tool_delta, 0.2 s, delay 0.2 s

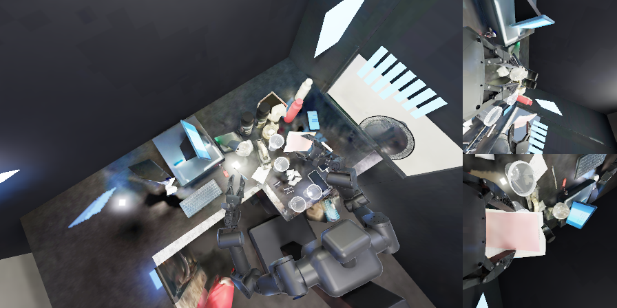R 385 1061 379, -66 44 61, 17 -70 70, 100. L 33 1077 176, 16 2 99, 94 -31 -15, 45. Camera 1325, 0 96 28, 100 0 0

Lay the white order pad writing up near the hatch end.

R578475501494530462489 L497571509474502506501
